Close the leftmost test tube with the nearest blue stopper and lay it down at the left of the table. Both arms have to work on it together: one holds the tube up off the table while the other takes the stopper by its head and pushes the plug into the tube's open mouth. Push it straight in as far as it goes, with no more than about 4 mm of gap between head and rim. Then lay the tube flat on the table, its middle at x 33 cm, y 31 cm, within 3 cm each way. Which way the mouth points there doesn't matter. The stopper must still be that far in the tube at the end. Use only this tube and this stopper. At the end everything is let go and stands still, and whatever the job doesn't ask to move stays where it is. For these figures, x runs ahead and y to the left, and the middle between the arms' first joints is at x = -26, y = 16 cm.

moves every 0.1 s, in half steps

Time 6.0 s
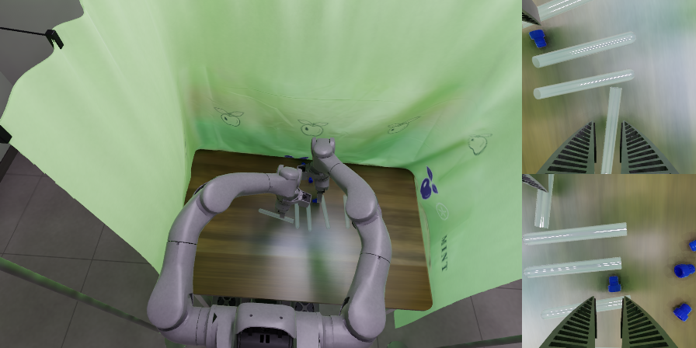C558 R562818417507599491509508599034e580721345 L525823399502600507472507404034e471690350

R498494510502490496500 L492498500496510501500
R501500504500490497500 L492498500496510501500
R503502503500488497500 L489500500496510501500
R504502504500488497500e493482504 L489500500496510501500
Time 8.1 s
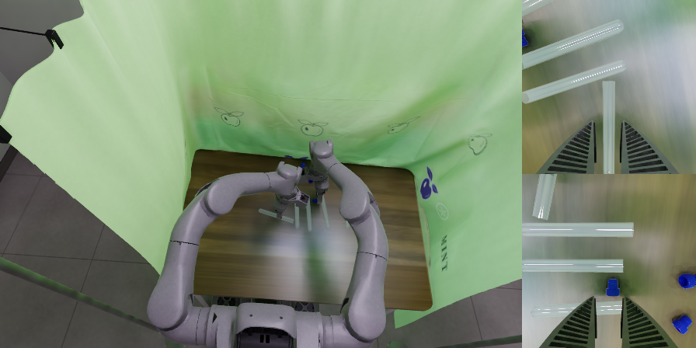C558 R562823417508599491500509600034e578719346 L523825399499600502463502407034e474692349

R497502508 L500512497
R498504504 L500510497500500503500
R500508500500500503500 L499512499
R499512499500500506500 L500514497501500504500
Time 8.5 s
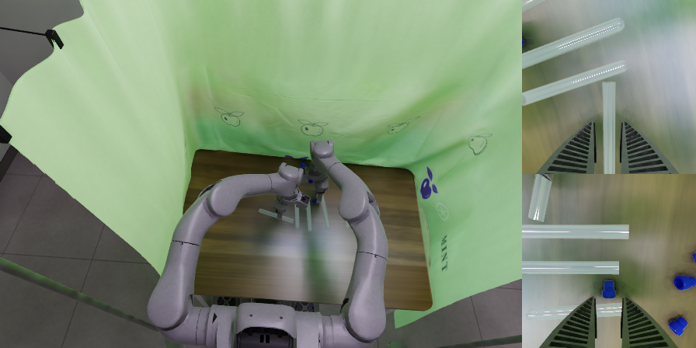C558 R562823418507599492500508600034e578718346 L523827399498600503462501407034e476694349

R500512497 L499512499
R499512499 L500512497
R496512498 L499512499
R493514498e497496500 L499514499500498503500
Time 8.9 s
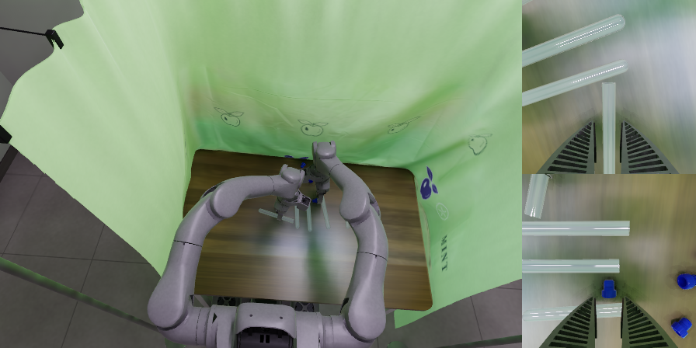C558 R562825418506600492500508600034e579719345 L523829399496600503462501407034e477695349

R492512500500500503500e496492501 L499510499
R497504506 L499512496e494516505
R497504506 L499512499e491516508
R499508501 L496518493
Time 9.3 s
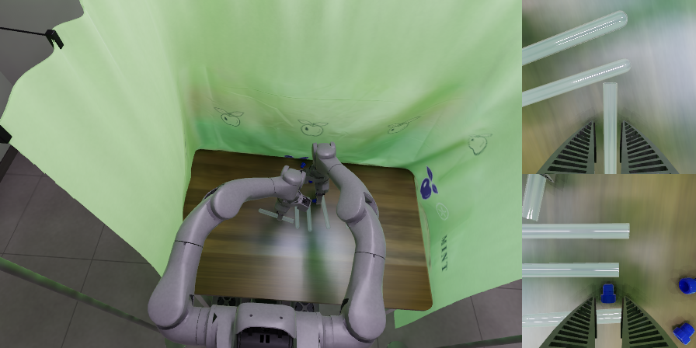C558 R562827418505600493500507600034e578719346 L523831399495600503462501407034e477698349

R499510499 L499512496
R499512496 L499508499
R499512496 L500510500
R499512496 L500510500
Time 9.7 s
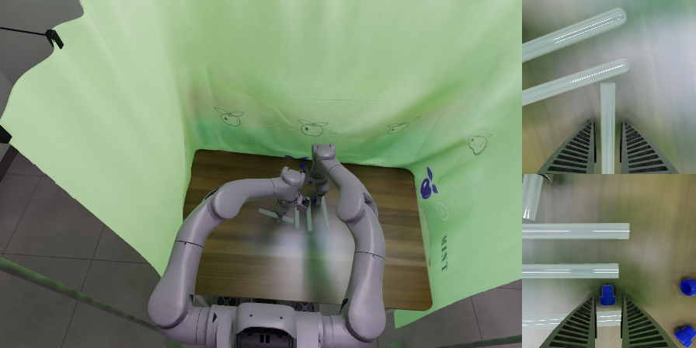C558 R562828418505600493500507600034e578720346 L523832399495600503463501407034e477699349

R499512496 L501508501
R500510497 L500508503
R500508497 L500508503
R500508497 L500508500
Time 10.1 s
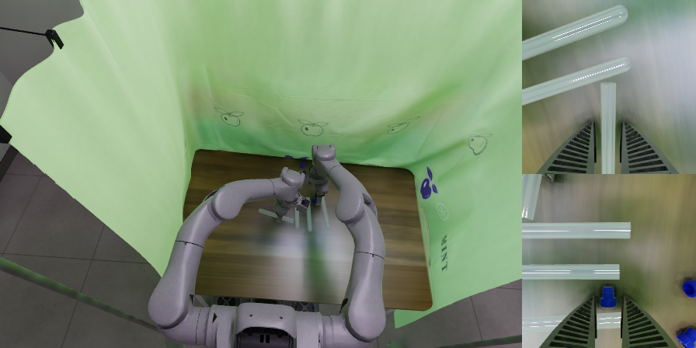C558 R562829418505600493500507600034e578720346 L523833399495600503463501407034e477700349

R499508499 L503506500
R499508499 L501506499
R500508497e496494501 L500508500e491512505
R499508496e497492503 L500508500e490512507
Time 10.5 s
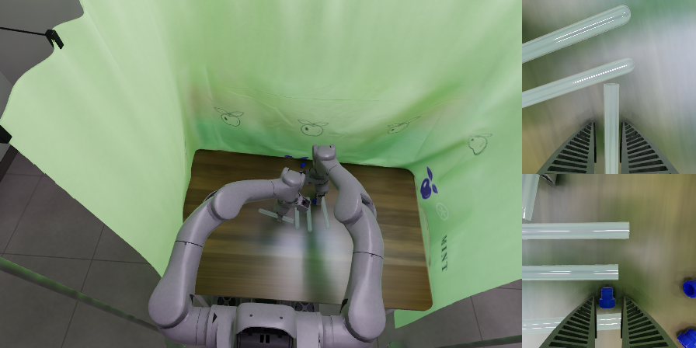C558 R562830418504600493501507600034e577720346 L523834400495600504462502407034e477701350

R500500500500500500500 L500500500500500500500
L500500500
R500498500
R500498500
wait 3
R500500494500498500496 L500500494499498499496
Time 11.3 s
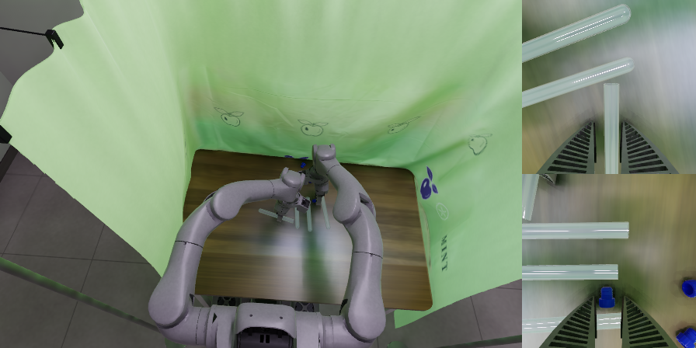C558 R562829418504600493500507600034e577720346 L523834400495600504462502407034e477701350

R499500493 L497500491
R500500494499498499491 L497500494497498500491
R501502499499500499494 L500500497497498500494
R501502499500500500472 L502502496500500500472
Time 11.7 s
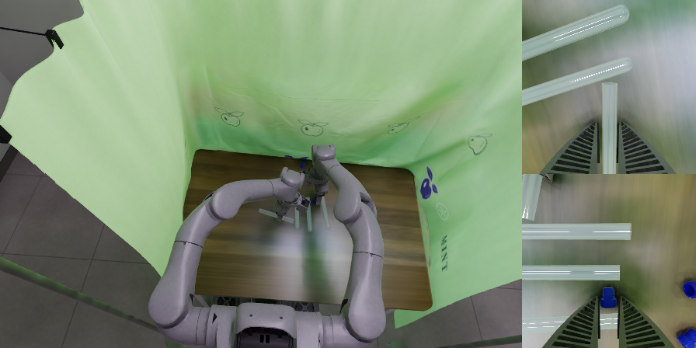C558 R561829418504600493500507600021e577719346 L523834399495600503463501407021e476701350

R500504497500498500475 L502502496500500500475
R500502497500498500484 L500502497500500500483
R500502497499500499484 L500502497499498499483
R501502499500500500484 L500502497499498499483
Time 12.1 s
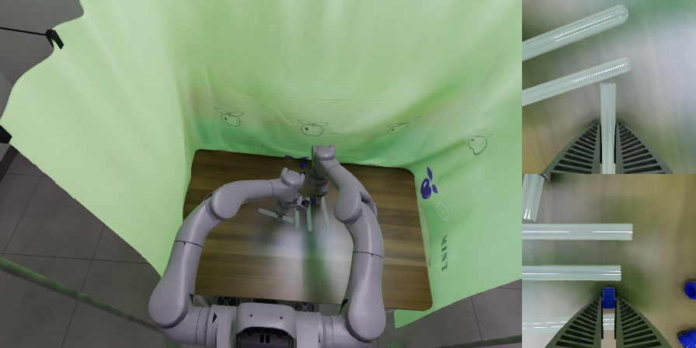C558 R561829418505600492500508600016e577719346 L523834399495600503463501407017e476701350

hold
L502502496
L502502496
L502502496
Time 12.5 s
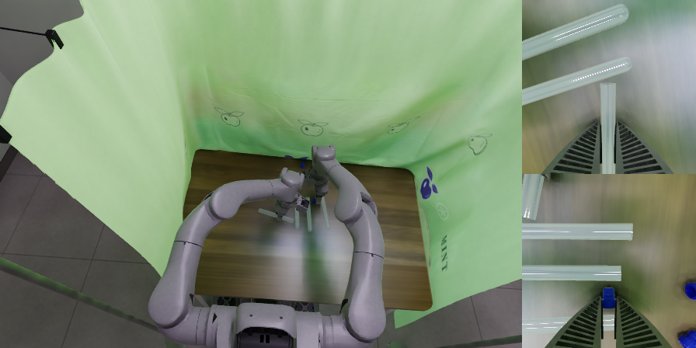C558 R561829418504600493499507600016e578718346 L523834399496600503463501407017e476701350

L502502496
L503502497
L503502497
L502502496
L502502496
L502502496
R499488496498504504490 L500486497504496499490
R495474491498506507490 L500472500509492497490
